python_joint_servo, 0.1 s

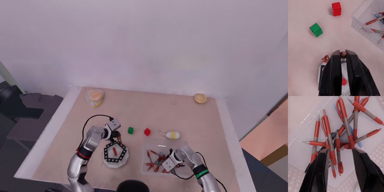R joints -79 -78 67 3 15 -21 77, 286 -162 111, 7 30 -95, 70 67 26, 31. L joints -92 62 -47 18 -44 68 -57, 381 129 212, 42 -53 -74, -77 -64 2, 8. Camera -46 -31 991, 68 3 -73, 6 -100 1
right.servo_j([-1.384, -1.360, 1.178, 0.050, 0.257, -0.366, 1.348])
right.gripper.move(0.031)
left.servo_j([-1.608, 1.089, -0.815, 0.307, -0.762, 1.186, -0.988])
left.gripper.move(0.008)

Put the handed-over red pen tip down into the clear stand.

right.servo_j([-1.391, -1.374, 1.192, 0.015, 0.184, -0.384, 1.350])
right.gripper.move(0.032)
left.servo_j([-1.610, 1.084, -0.810, 0.315, -0.754, 1.197, -0.980])
left.gripper.move(0.000)
